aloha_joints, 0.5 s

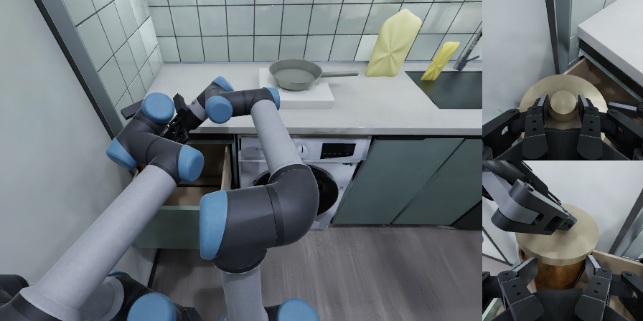R joints -169 -73 74 -79 -38 -105, 511 237 912, -28 75 -60, 94 35 0, 60. L joints -204 -109 106 -101 -52 -68, 480 297 944, 42 49 -76, 75 -66 -1, 37. Camera -126 -66 1496, 68 4 -73, 4 -100 -2
[-3.563, -1.894, 1.843, -1.755, -0.906, -1.184, 0.43, -2.944, -1.268, 1.286, -1.377, -0.663, -1.837, 0.71]

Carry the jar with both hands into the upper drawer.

[-3.554, -1.892, 1.917, -1.814, -0.929, -1.223, 0.00, -2.928, -1.244, 1.337, -1.438, -0.698, -1.866, 0.70]
